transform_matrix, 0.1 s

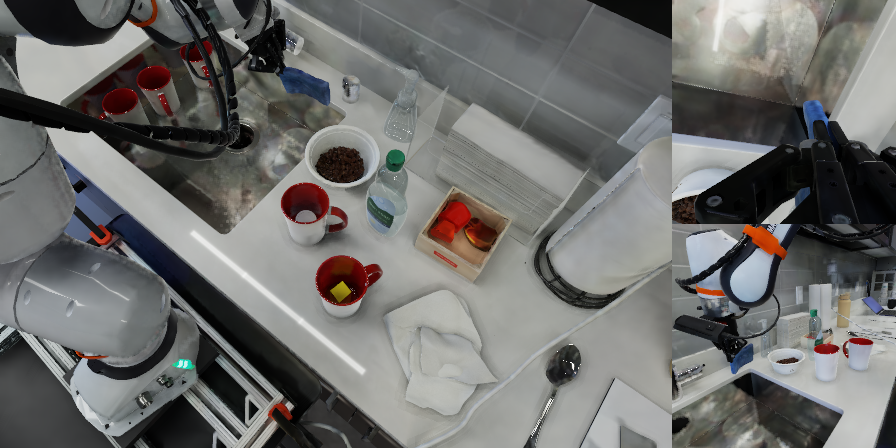R 548 220 118, 24 -16 -96, 93 33 17, 5. Camera 82 -335 822, 34 29 -90, 66 -75 1
matrix: -0.290 0.927 0.239 0.548 0.929 0.332 -0.164 0.220 -0.232 0.175 -0.957 0.118; gripper: 0.005

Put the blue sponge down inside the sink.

matrix: -0.297 0.932 0.209 0.513 0.927 0.334 -0.170 0.228 -0.228 0.143 -0.963 0.093; gripper: 0.000
